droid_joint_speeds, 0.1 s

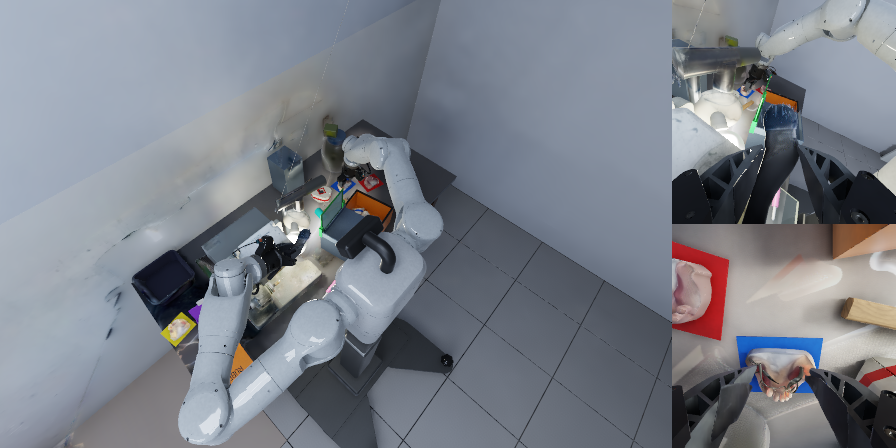R joints -169 55 96 -52 -44 -34 -23, 509 -466 42, 17 0 -99, -1 100 0, 55. L joints 9 -5 -7 -133 -91 34 -33, 275 41 327, 4 -89 -45, -90 -22 36, 33. Camera -181 348 1260, 38 -41 -83, -72 -69 1

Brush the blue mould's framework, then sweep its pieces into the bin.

[0.23, -0.03, -0.06, -0.17, -0.04, -0.05, 0.02, 0.23, 0.24, 0.97, 0.30, 0.26, 0.09, -0.89, -0.80, 0.71]
